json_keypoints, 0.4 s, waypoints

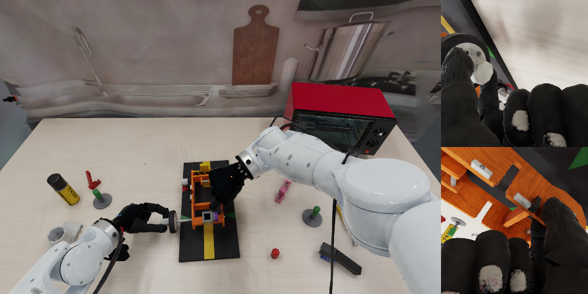R 435 -6 74, -35 -4 -94, 9 -100 1, 1, tips 8 -150 185, 10 -158 177, -4 -127 90, 6 -125 86, 10 -127 69. L 400 156 57, -7 -87 -48, 94 10 -32, 18, tips -19 145 188, -17 165 179, -11 134 94, -1 132 79, 10 126 67. Camera 93 -15 699, 68 1 -73, 0 -100 -2
{"right": {"points": [476.9, -1.0, 186.5, 434.1, 4.9, 74.1, 436.0, -16.1, 74.2], "thumb": [7.9, -149.9, 184.5], "index": [9.7, -157.5, 177.3], "middle": [-3.8, -127.0, 90.2], "ring": [6.4, -125.2, 85.7], "little": [10.3, -126.7, 69.3]}, "left": {"points": [408.8, 260.9, 115.0, 417.7, 158.1, 50.9, 382.2, 154.5, 62.8], "thumb": [-19.2, 144.8, 187.8], "index": [-17.2, 165.5, 179.0], "middle": [-11.0, 133.8, 94.4], "ring": [-1.4, 131.8, 79.4], "little": [9.8, 125.8, 67.1]}}

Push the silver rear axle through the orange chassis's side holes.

{"right": {"points": [476.6, -0.5, 186.7, 433.8, 5.1, 74.3, 435.6, -14.8, 74.4], "thumb": [7.8, -150.0, 184.5], "index": [9.7, -157.7, 177.4]}, "left": {"points": [409.6, 253.9, 115.0, 410.3, 150.3, 53.7, 391.4, 148.3, 60.0], "thumb": [-19.4, 144.5, 187.9], "index": [-17.4, 165.8, 179.2]}}
